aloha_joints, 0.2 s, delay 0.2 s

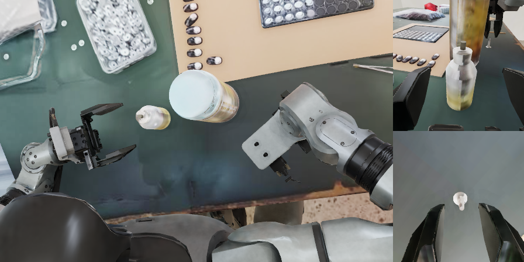R joints -20 -87 28 -37 -3 8 69, 151 -187 45, -10 17 -98, 87 50 0, 31. L joints -24 74 -61 5 -66 -48 -55, 195 96 86, 18 -98 -4, -98 -18 1, 72. Camera 131 -218 767, 5 26 -96, -14 -95 -27
[-0.421, 1.296, -1.061, 0.086, -1.151, -0.837, -0.965, 0.87, -0.346, -1.517, 0.481, -0.646, -0.044, 0.142, 1.206, 0.38]

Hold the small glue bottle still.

[-0.421, 1.296, -1.061, 0.086, -1.151, -0.837, -0.965, 0.86, -0.358, -1.430, 0.548, -0.573, -0.128, 0.150, 1.198, 0.37]
